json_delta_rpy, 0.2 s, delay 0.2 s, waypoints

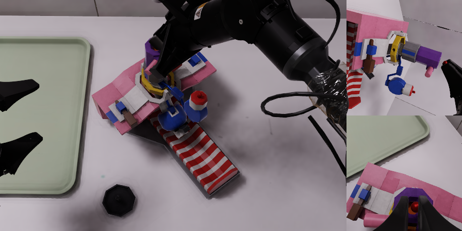R 393 29 259, 32 55 -77, 87 -50 1, 8. L 267 224 246, 66 -63 -41, 42 -14 90, 98. Camera -28 -8 864, 43 2 -90, 2 -100 -1

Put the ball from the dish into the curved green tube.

{"right": {"position": {"x": -1.1, "y": 1.1, "z": -3.4}, "rotation": {"roll": 0.0, "pitch": -0.4, "yaw": 0.1}, "grip": 0.07}, "left": {"position": {"x": 0.2, "y": 0.0, "z": 0.2}, "rotation": {"roll": -0.2, "pitch": -0.1, "yaw": 0.2}, "grip": 0.99}}
